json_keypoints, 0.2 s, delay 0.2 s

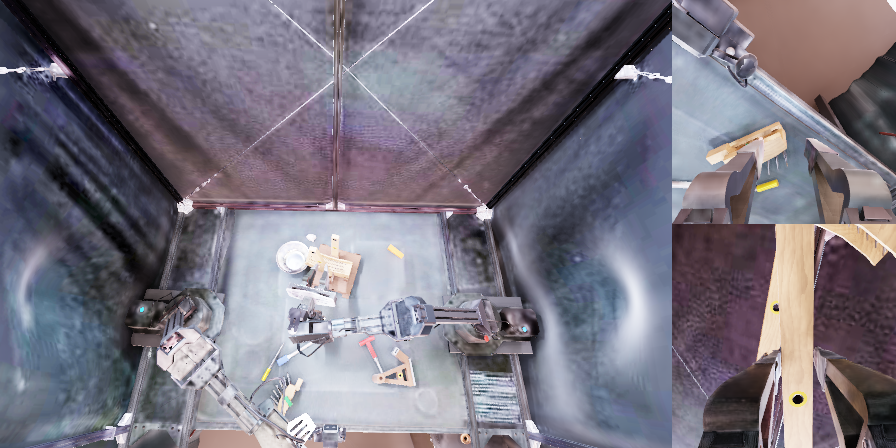R 140 37 171, 92 -31 -23, 25 94 -23, 22. L -310 118 108, 11 17 -98, -64 76 6, 33. Camera -165 3 1142, 42 -1 -91, 1 -100 1
{"right": {"points": [29.0, 74.3, 198.0, 134.6, 17.9, 175.5, 145.2, 57.1, 165.9]}, "left": {"points": [-323.7, 97.6, 225.4, -327.5, 137.9, 109.3, -293.4, 97.2, 106.2]}}

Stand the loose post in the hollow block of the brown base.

{"right": {"points": [30.0, 73.7, 190.8, 137.5, 23.2, 168.2, 144.8, 50.4, 161.1]}, "left": {"points": [-323.6, 97.6, 225.3, -327.4, 138.2, 109.3, -293.2, 97.3, 106.2]}}
